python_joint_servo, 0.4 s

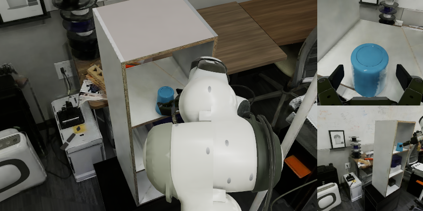R joints 12 6 -35 -132 101 139 -130, 612 -148 58, 79 34 -52, 40 -92 1, 88. Camera -146 148 942, 62 -22 -75, -33 -94 0
arm.servo_j([0.213, 0.110, -0.615, -2.305, 1.757, 2.434, -2.268])
arm.gripper.move(0.088)

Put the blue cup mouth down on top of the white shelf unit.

arm.servo_j([0.214, 0.145, -0.606, -2.269, 1.768, 2.408, -2.249])
